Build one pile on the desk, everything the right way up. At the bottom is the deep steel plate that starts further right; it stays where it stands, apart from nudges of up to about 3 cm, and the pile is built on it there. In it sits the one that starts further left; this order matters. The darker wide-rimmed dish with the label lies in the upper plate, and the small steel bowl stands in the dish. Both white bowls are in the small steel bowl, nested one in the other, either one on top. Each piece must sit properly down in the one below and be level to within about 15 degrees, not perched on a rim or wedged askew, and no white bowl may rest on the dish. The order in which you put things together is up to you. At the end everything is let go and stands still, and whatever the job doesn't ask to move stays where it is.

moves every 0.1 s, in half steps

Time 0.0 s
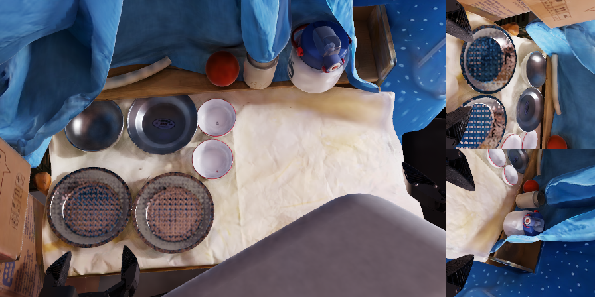C572 R577665304460557571587501549093e603623174 L443698270492557582599500510093e455626139

L498502500498508508500
L496504499495514515500
L496508497493520523491
L496506501493526527491e423492508
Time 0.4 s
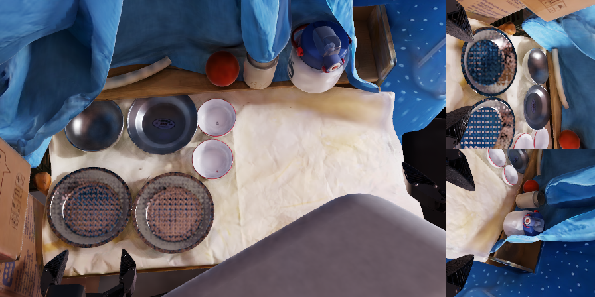C572 R577665304460557571587501549093e603623174 L442699270492559580599511502092e451626139

L496506499492528529487e416490512
L496504501492528531491
L500506500492528529489
L498506502492528529492
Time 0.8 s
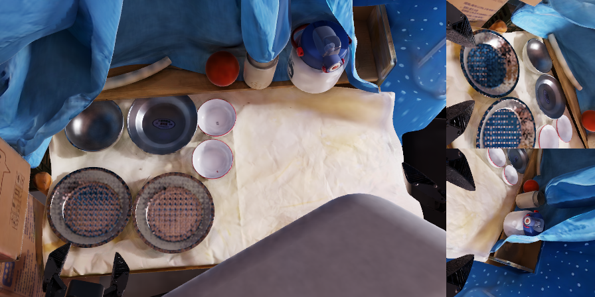C572 R577665304460557571587501549093e603623174 L440701269495563578592533479076e435624142

L498508500492528529489
L498506502493528527492
L498506500493528527489
L498506500492528529492
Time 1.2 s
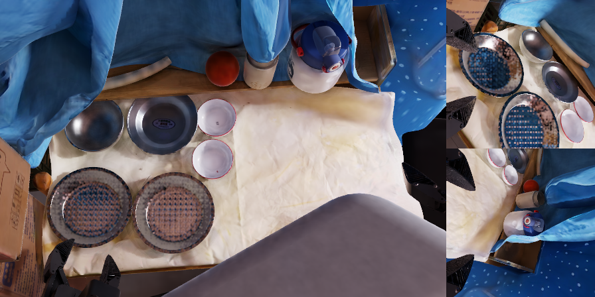C572 R577665304460557571587501549093e603623174 L438703269496566575578550461064e423622147

L500508500490528529489
L500506500492528529492
L500506500492528529489
L500508498490528529492
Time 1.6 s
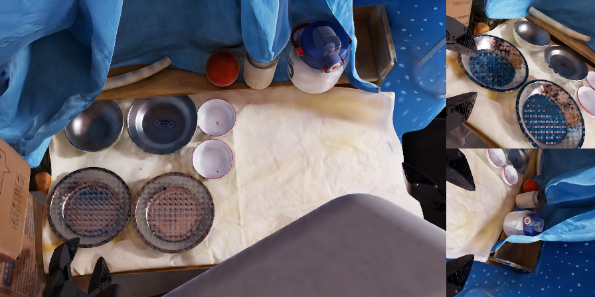C572 R577665304460557571587501549093e603623174 L437705268495570571556561444053e412620154

L498506500492528529489
L498506500493528527493
L499510496491528527490
L494512497490526529492
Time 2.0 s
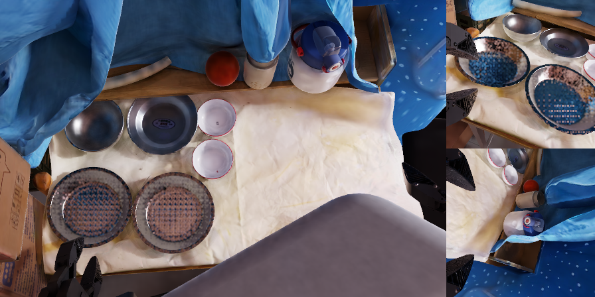C572 R577665304460557571587501549093e603623174 L436706268494573568531567432042e403618163

L497512495490526529489
L497512495490528529492
L495512495492528529489
L493512495492526531492
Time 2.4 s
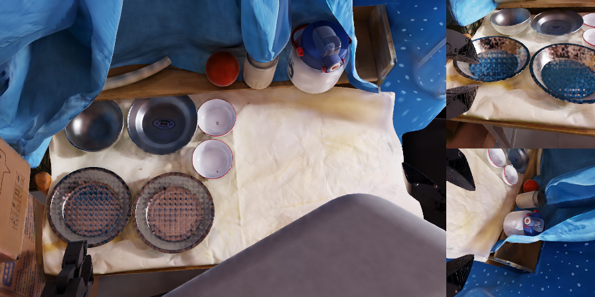C572 R577665304460557571587501549093e603623174 L434707268491575566503566425030e398617170

L497510493493516517495
L501508496497504504500
hold
hold
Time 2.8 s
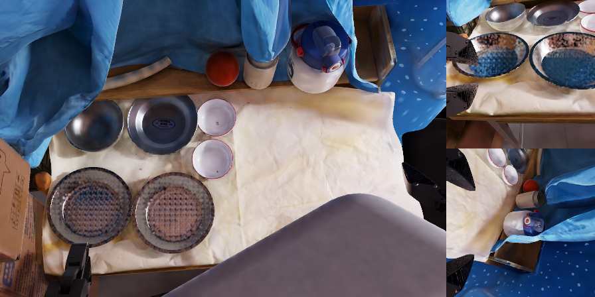C572 R577665304460557571587501549093e603623174 L434708267490576565497565424027e398618171

hold
hold
L498494500497500504500
L498488500495500505500
L500508508
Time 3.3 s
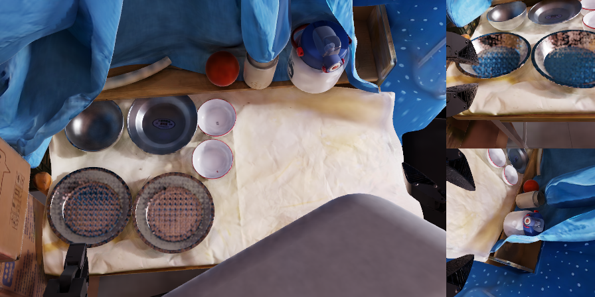C572 R577665304460557571587501549093e603623174 L434708267488577563495563423027e398619172

L501534516
L495546524
L495540527
L496520520500500500473
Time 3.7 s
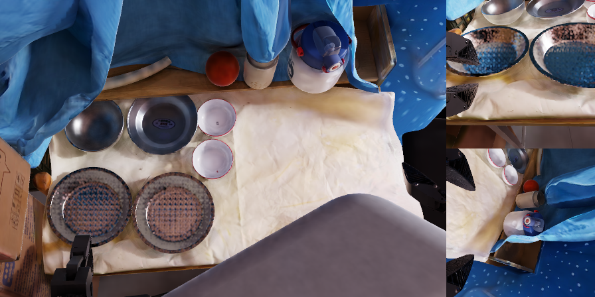C572 R577665304460557571587501549093e603623174 L433715272488577563495563423023e401624172

L499508506500500500473
L500502500500500500482
L502502498500500500495
L502500500500500500495
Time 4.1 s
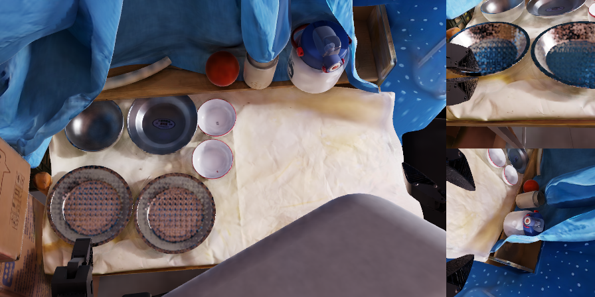C572 R577665304460557571587501549093e603623174 L433715272488577563495563423006e401625172

L502500500500500500495
L513472496500502500495
L524444490500506500495
L559430489499518494495
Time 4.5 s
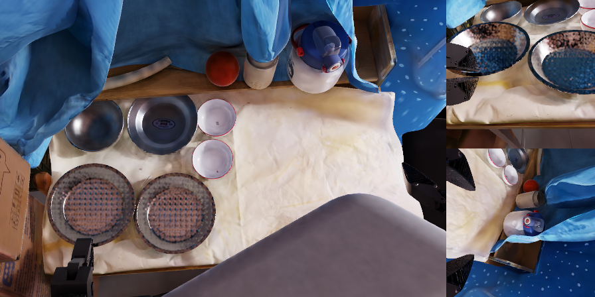C572 R577665304460557571587501549093e603623174 L436708271490577564493563423006e400622173

L582434487498528491495
L585466492497530493495
L578500497497526493495
L569516499497522493495
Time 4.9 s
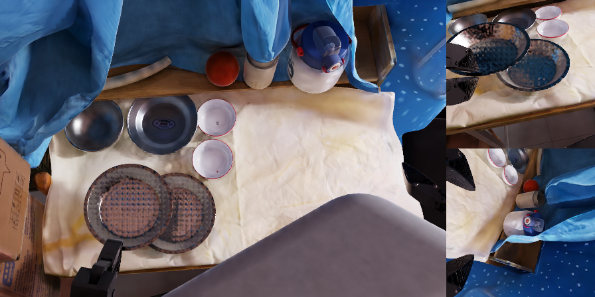C572 R577665304460557571587501549093e603623174 L453703270507578562481562424006e397619174

L542510502499516496495
L534508503498512498495
L534508505498512498495
L536508503498512498495
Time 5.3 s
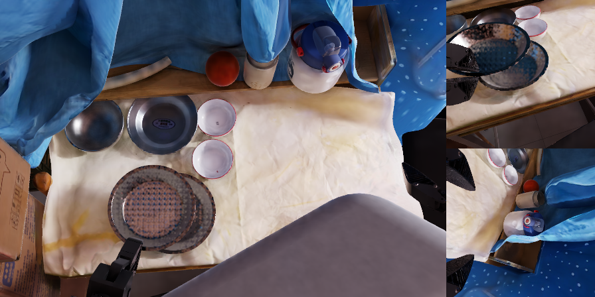C572 R577665304460557571587501549093e603623174 L461705270514578560475562425006e398622175

L526508501498510498495
L522506500500508498495
L518504501500506498495
L516504501
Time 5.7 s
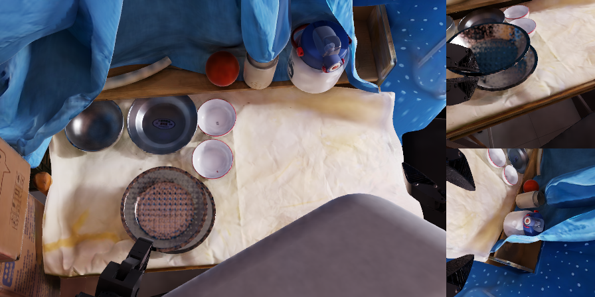C572 R577665304460557571587501549093e603623174 L465706270519578559472562427006e399623175

L514504503498504500495
L516504501498506498495
L516502503500506498495
L508502502
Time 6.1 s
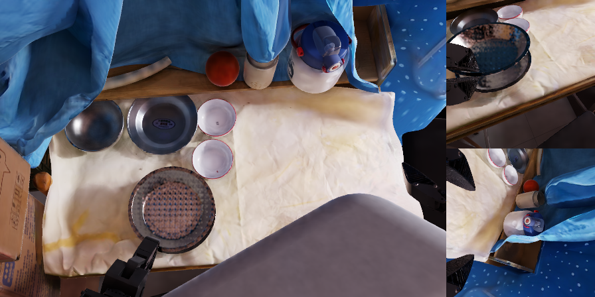C572 R577665304460557571587501549093e603623174 L468707271521579558470562427006e400624176

hold
hold
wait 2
L502518498496496499495
L505536497492492500495
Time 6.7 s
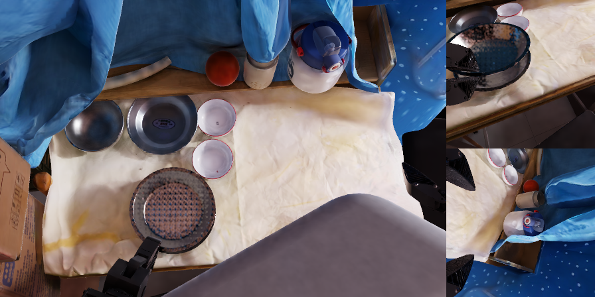C572 R577665304460557571587501549093e603623174 L468708271521579557471561426006e400626176

L505536497494494501495
L502528498
L499512504500498500514
L501500506500498500511
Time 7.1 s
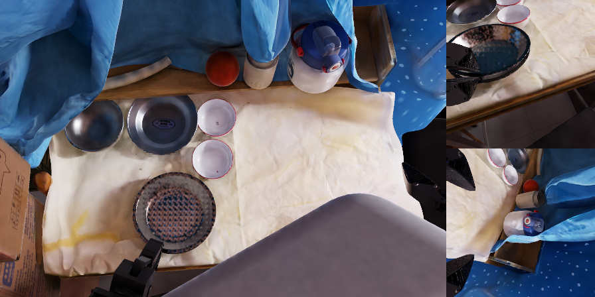C572 R577665304460557571587501549093e603623174 L469714270519581556473559424010e404630175

L503496507500500498509
hold
L494486487
L487472473
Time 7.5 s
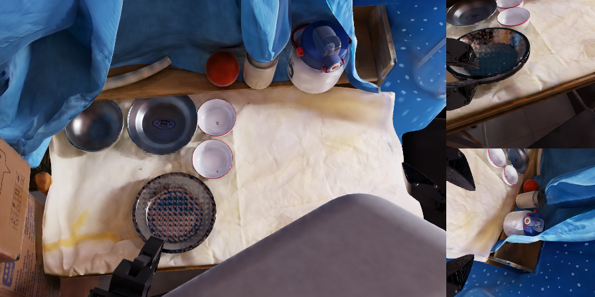C572 R577665304460557571587501549093e603623174 L468712269520581556473559424016e403628175

L488462467500500500507
L490460469500500500506
L491470513502500498505
L490480553505500497500
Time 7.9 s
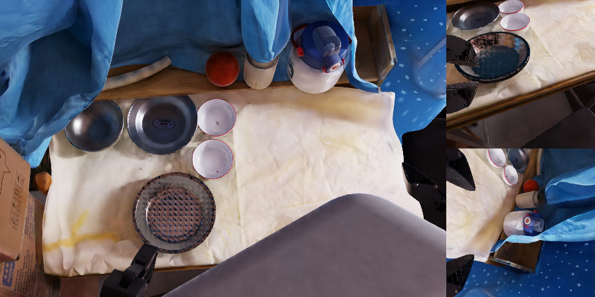C572 R577665304460557571587501549093e603623174 L467707266521581555473559424021e399622174

L487484569507498497500
L484486570509498498500
L488488573509498496500
L485486577509498498500
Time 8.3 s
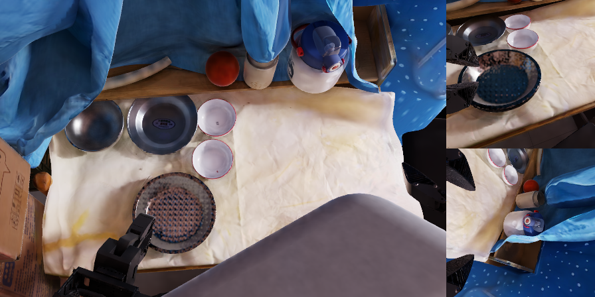C572 R577665304460557571587501549093e603623174 L465704281523577560476564427022e400627179

L485488577509498498500
L485490579509498496500
L483492576509498496500
L483500576507498495500
